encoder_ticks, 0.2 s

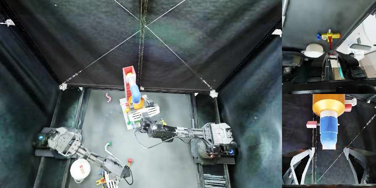R joints 2 9 -22 -58 81 -108, 164 0 401, 83 29 -48, -33 94 0, 61. L joints -25 20 3 -21 87 -41, -216 184 102, -17 47 -87, -94 -34 0, 26. Camera -207 7 1226, 44 -2 -90, 4 -100 4
2068,2148,1802,1391,2970,817,61,1769,2281,2083,1813,3039,1583,26

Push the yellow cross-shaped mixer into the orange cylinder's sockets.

2068,2148,1802,1391,2970,817,62,1772,2280,2080,1814,3044,1583,27
